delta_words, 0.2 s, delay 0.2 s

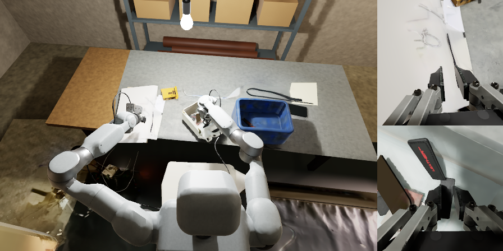R 121 1221 821, 11 98 19, 86 0 -52, 20. L -291 1101 774, 7 81 58, 99 0 -12, 18. Camera 1240, -1 84 55, 100 1 0

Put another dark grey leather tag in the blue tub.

R right 2 up 70 near 6 tipaway 1 tipright 1 close 20 L right 0 open 1
